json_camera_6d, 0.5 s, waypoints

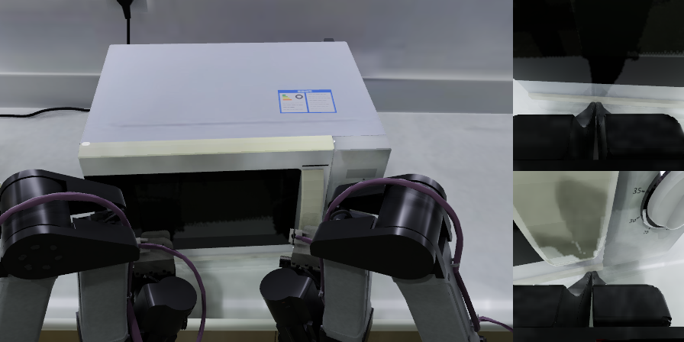R 95 158 855, 19 -60 78, 98 10 -16, 0. L -182 167 837, -19 -59 78, 98 -6 19, 0. Camera 714, 2 -73 -68
{"right": {"position": [0.095, 0.158, 0.855], "rotation": [-0.012, -0.792, -0.610, 0.982, 0.105, -0.155], "gripper": 0.000}, "left": {"position": [-0.182, 0.167, 0.837], "rotation": [0.064, -0.804, -0.591, 0.980, -0.061, 0.189], "gripper": 0.000}}

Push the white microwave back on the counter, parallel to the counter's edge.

{"right": {"position": [0.091, 0.124, 0.854], "rotation": [0.063, -0.759, -0.648, 0.965, 0.212, -0.154], "gripper": 0.000}, "left": {"position": [-0.174, 0.134, 0.832], "rotation": [-0.011, -0.784, -0.621, 0.971, -0.156, 0.180], "gripper": 0.000}}
